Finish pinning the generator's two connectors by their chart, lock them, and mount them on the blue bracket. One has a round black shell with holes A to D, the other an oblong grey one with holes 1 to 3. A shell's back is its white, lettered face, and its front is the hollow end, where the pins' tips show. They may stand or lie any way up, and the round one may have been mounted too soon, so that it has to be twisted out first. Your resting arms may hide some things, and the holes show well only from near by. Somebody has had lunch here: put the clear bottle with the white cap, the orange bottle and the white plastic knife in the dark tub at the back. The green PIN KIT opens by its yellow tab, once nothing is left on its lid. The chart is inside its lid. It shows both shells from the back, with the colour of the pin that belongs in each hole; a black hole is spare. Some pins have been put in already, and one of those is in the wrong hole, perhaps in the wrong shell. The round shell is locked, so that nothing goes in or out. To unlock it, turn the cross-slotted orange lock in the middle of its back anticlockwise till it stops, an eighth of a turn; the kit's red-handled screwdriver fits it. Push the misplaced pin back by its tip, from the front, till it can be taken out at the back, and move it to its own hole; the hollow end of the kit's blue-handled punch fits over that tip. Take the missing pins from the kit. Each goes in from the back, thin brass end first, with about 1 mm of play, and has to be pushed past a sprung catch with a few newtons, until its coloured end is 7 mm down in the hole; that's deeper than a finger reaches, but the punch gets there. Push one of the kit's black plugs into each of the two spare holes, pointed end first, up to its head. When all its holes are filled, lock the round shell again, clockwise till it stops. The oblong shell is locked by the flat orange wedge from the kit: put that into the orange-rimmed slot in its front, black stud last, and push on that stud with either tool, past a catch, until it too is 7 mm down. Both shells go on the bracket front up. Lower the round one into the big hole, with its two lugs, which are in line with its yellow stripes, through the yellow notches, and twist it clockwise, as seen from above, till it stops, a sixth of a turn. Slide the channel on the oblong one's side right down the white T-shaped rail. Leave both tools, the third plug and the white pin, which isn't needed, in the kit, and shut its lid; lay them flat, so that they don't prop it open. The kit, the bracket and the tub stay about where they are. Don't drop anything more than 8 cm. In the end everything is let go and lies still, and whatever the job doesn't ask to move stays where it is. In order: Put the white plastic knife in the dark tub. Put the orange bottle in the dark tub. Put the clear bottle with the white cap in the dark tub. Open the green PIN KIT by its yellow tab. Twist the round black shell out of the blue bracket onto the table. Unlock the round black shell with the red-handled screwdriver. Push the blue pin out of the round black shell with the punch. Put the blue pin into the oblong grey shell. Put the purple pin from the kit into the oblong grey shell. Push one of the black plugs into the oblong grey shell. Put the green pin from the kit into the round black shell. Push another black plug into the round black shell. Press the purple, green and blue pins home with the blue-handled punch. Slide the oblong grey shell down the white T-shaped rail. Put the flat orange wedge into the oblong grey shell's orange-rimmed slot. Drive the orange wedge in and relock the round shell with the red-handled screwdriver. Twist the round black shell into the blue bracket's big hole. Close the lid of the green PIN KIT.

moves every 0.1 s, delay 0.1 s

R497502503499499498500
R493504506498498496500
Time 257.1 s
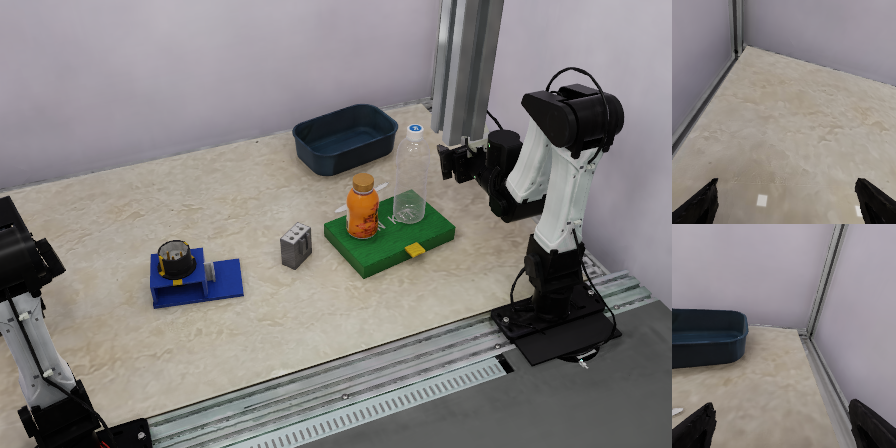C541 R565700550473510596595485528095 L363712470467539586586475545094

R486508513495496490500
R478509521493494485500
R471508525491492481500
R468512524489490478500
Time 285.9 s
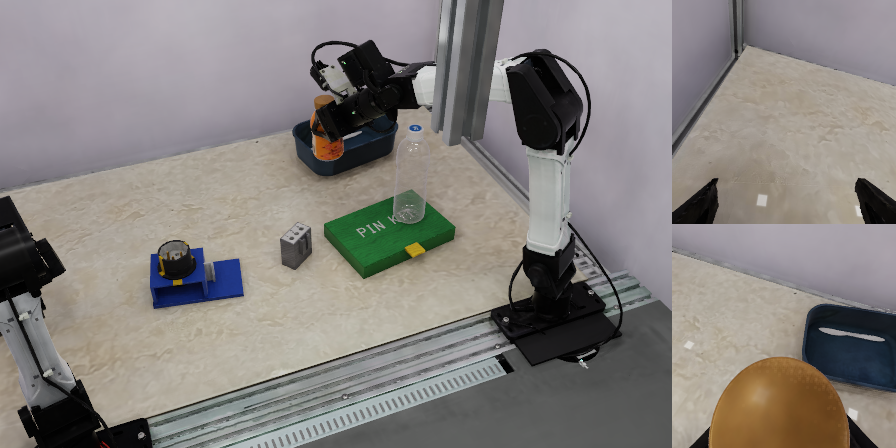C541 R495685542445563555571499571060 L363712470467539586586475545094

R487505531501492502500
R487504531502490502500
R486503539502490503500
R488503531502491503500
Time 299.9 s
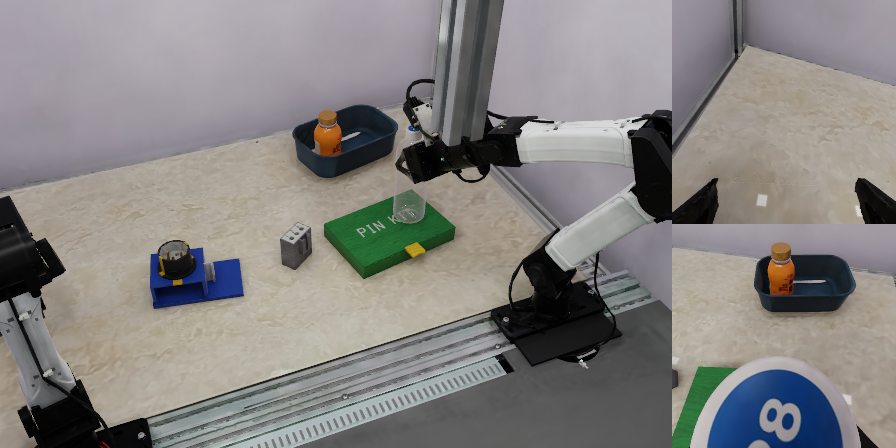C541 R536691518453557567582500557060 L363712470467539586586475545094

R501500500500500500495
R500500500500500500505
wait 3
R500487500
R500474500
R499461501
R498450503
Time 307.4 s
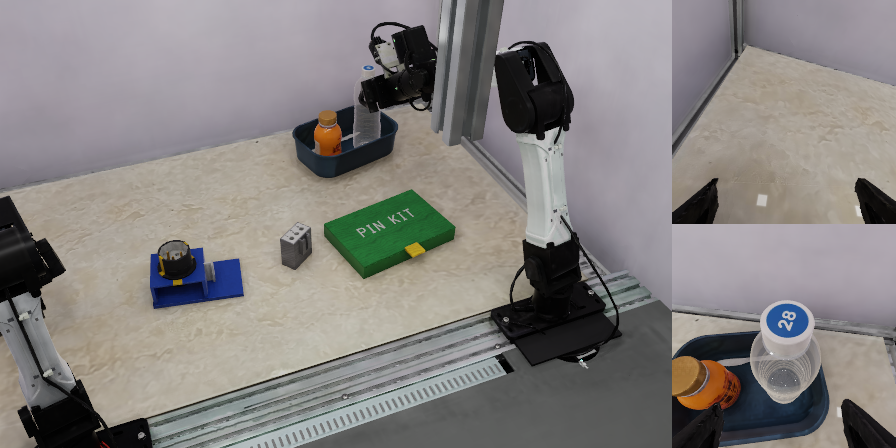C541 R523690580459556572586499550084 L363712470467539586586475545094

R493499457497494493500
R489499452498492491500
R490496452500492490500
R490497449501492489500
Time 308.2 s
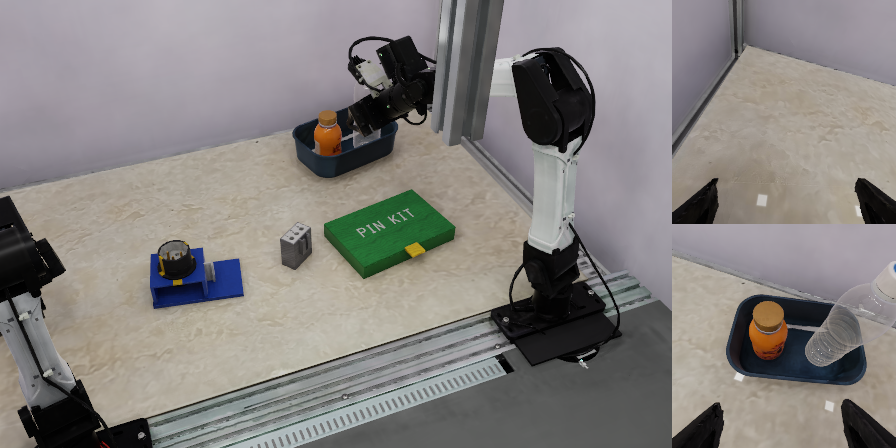C541 R515690555455564563575488565084 L363712470467539586586475545094

R503503461502494489500
R505503460502494488500
R505506451502492486500
R504502461502493489500
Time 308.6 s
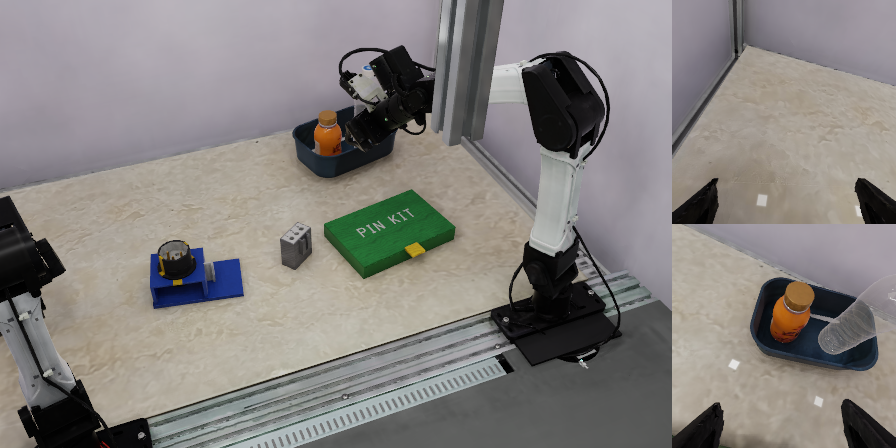C541 R514692544456567560568481571084 L363712470467539586586475545094

R507502461503493489500
R511505461503493487500
R512509453503491485500
R512508448504488484495
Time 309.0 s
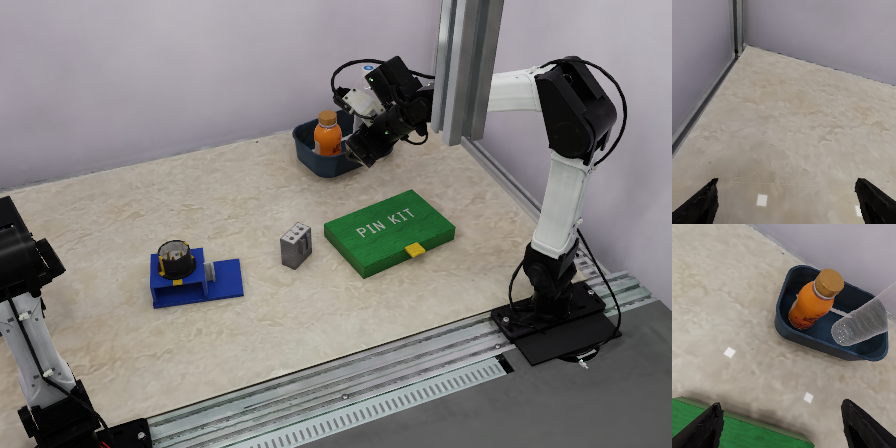C541 R513693532457570557559474577084 L363712470467539586586475545094

R515508450505488484495
R518508455505489485490
R521510456505489484490
R524512456506488483490
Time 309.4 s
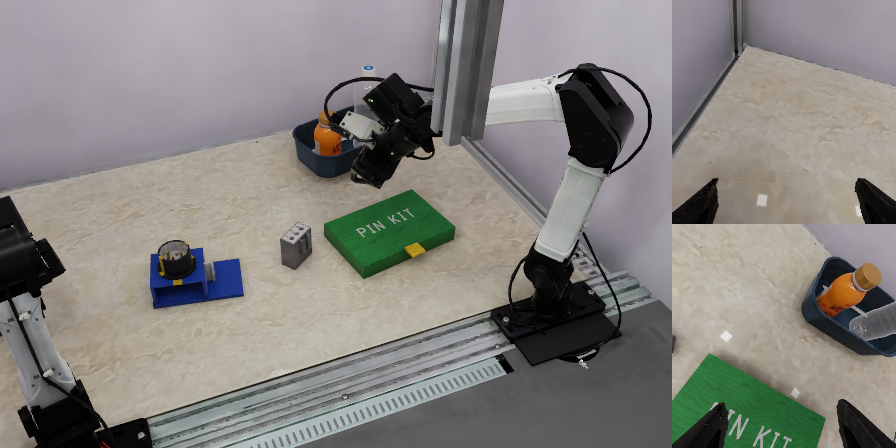C541 R515695518457573553544465583075 L363712470467539586586475545094

R524512461506490484490
R526513461506489483490
R528513462507488483490
R527512469507490485490
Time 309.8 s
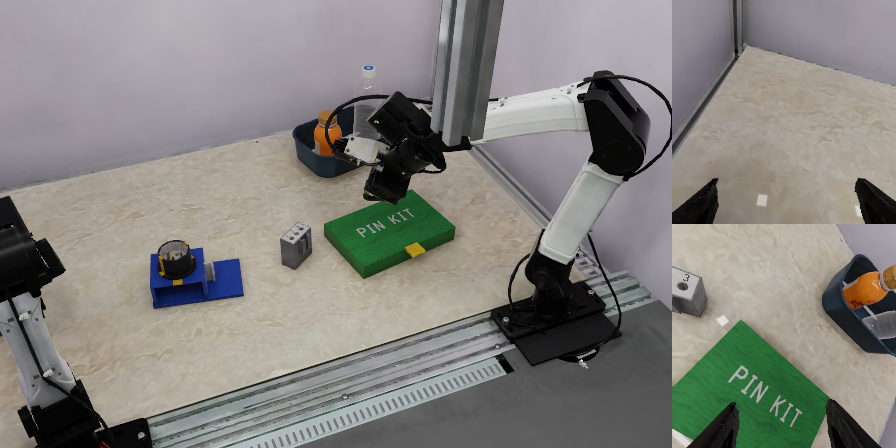C541 R518697505459575551528457586061 L363712470467539586586475545094

R531514468508488484490
R533514469509488483490
R529513475508490485490
R533514475509488484490
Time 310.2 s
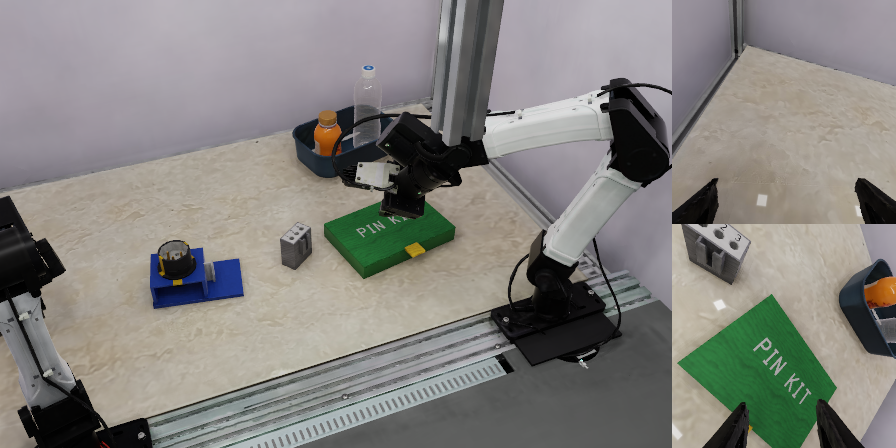C541 R524700495460577550510450586047 L363712470467539586586475545094

R536515476510487483491
R541519473512484481494
R543519473513483480500
R543519480515483480500
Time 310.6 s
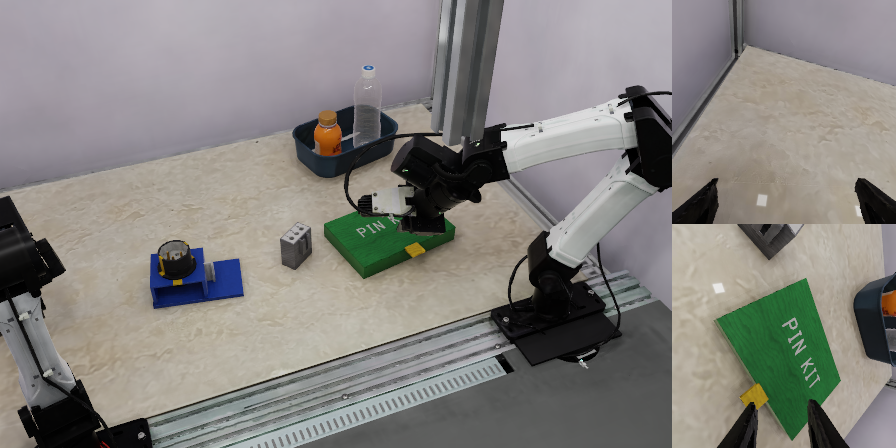C541 R531704486460578549491444582037 L363712470467539586586475545094

R542519485515484480500
R534515493513489484500
R528516500512491486500
R523518505511493488500
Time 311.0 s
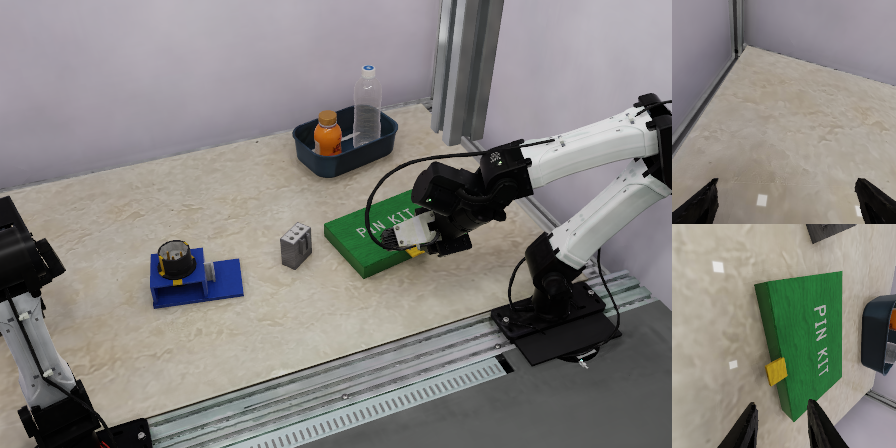C541 R539708479462578550470439573037 L363712470467539586586475545094

R520517505509494490500
R512514507508496493500
R505509508506498496500
R502509510505499498500
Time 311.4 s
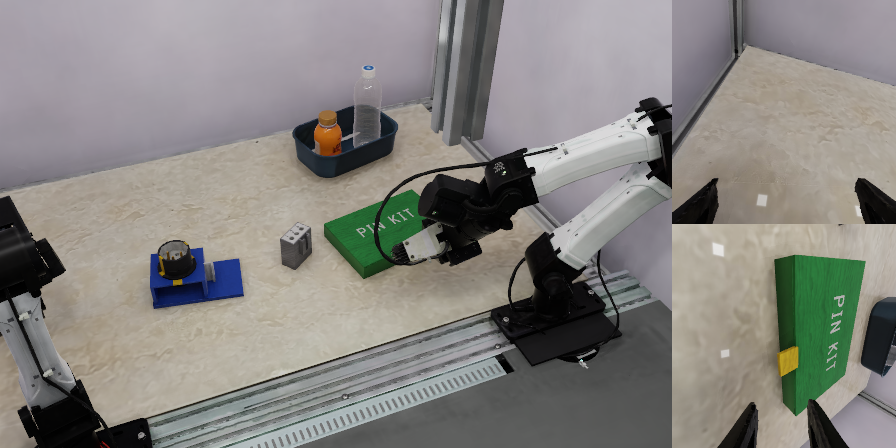C541 R544713480465578551461438568037 L363712470467539586586475545094

R503511511505500497500
R504512511504501497500
R503512509503500497500
R502512508503500497500
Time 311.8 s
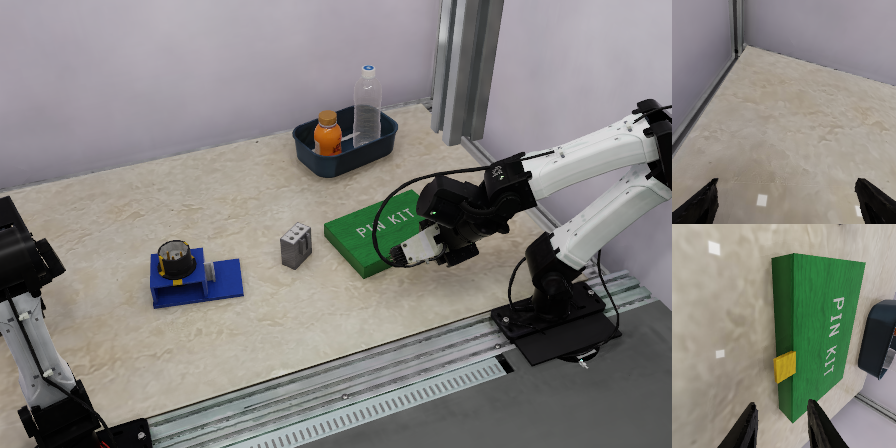C541 R543714482464577553460436566037 L363712470467539586586475545094

R503510506502500497500
R504509503502500497500
R505507502
R506507501
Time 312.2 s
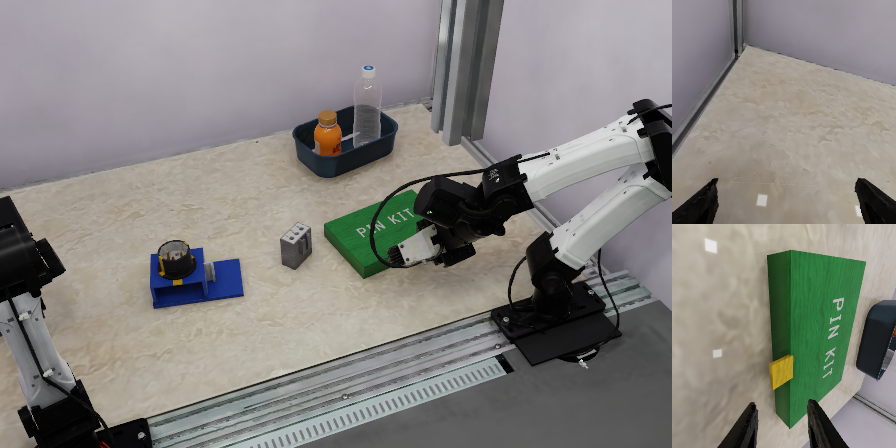C541 R542715484464576554460435565037 L363712470467539586586475545094

R507507501501501497500
R507507501501501497500
R507507501501501497500
R505504502
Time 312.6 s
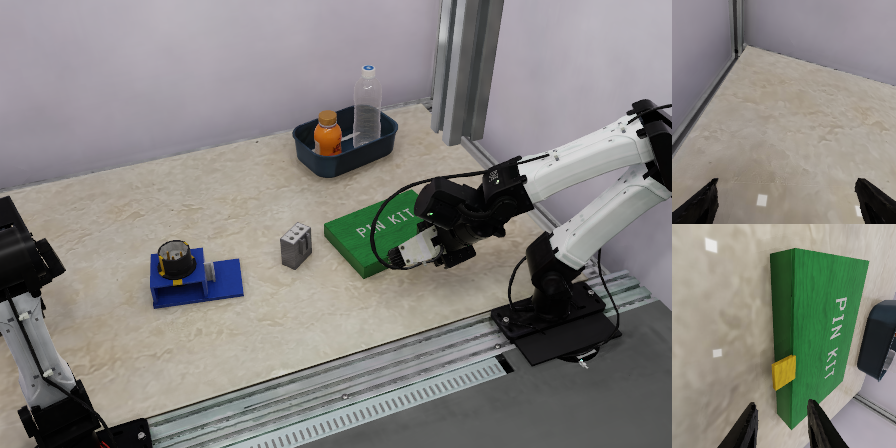C541 R542717484464576554460436565037 L363712470467539586586475545094

R503501502
R502499502
R502499502
R501499501
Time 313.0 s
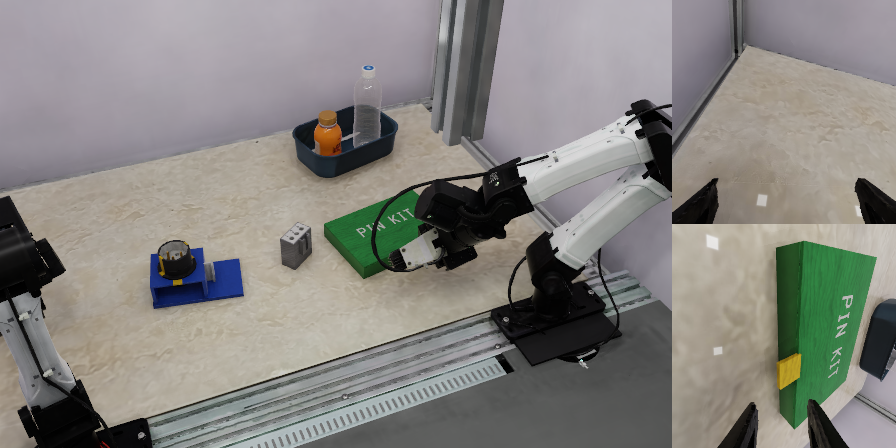C541 R543717484465577554459436565037 L363712470467539586586475545094

R501500501
hold
hold
hold
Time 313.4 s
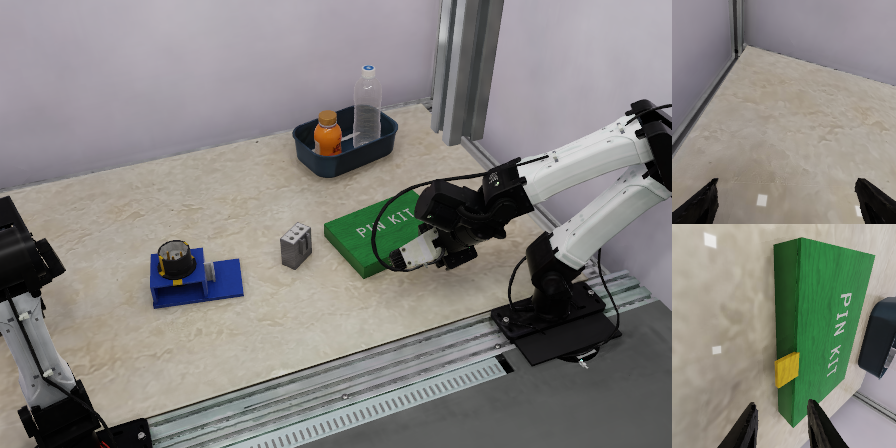C541 R543717484466576555459435564037 L363712470467539586586475545094

R496501500500499501500
R492501501500499503500
R491507503500499503500
R490512505500499504500
R491517507500498502500
R491518507499497501500
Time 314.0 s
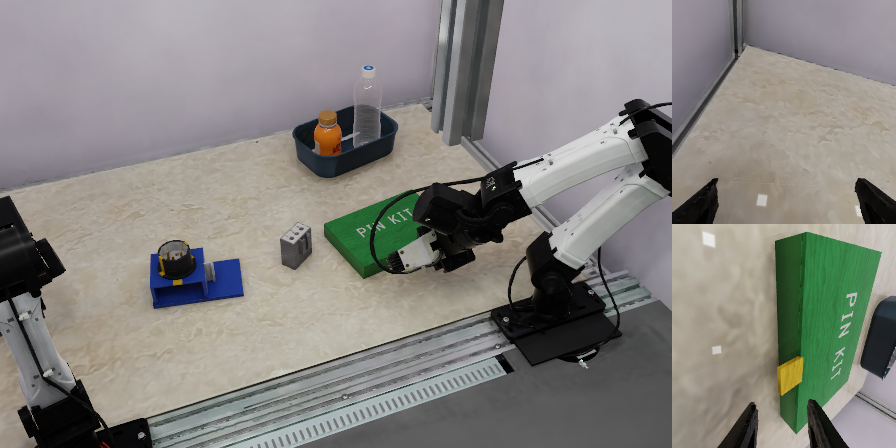C541 R543720485467576556460435565037 L363712470467539586586475545094

R488513507499497502500
R486509506498496503500
R485504506498496503500
R486502506498497503500
